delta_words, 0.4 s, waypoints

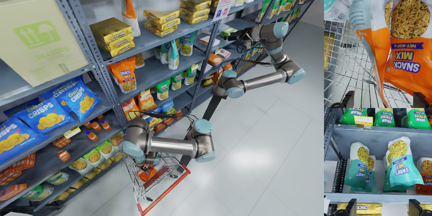R 470 451 970, -59 42 68, -75 1 -66, 79. L -215 1353 286, -13 99 -2, 76 8 -64, 88. Camera 844, 0 81 59, 100 0 0

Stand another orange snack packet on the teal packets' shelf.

R right 0 open 1 L left 7 down 100 ccw 1 close 1
